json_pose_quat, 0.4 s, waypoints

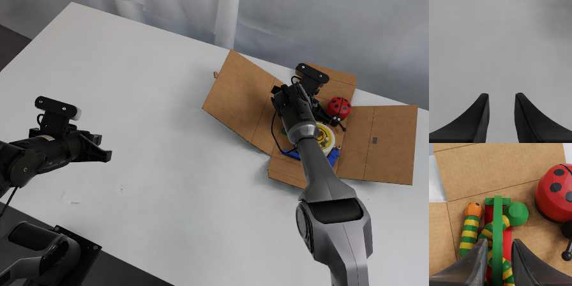R 584 -68 55, 64 -15 -76, -23 -97 0, 20. L 224 328 161, 65 10 -76, 11 -99 -4, 22. Camera 26 -50 732, 45 20 -87, 41 -91 0
{"right": {"position": [0.584, -0.068, 0.055], "rotation": [0.040, 0.931, -0.109, 0.346], "gripper": 0.020}, "left": {"position": [0.224, 0.328, 0.161], "rotation": [0.036, -0.936, -0.046, -0.348], "gripper": 0.022}}

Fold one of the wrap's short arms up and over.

{"right": {"position": [0.570, -0.118, 0.133], "rotation": [0.044, 0.937, -0.094, 0.335]}, "left": {"position": [0.315, 0.260, 0.189], "rotation": [0.107, -0.917, 0.184, -0.338], "gripper": 0.026}}
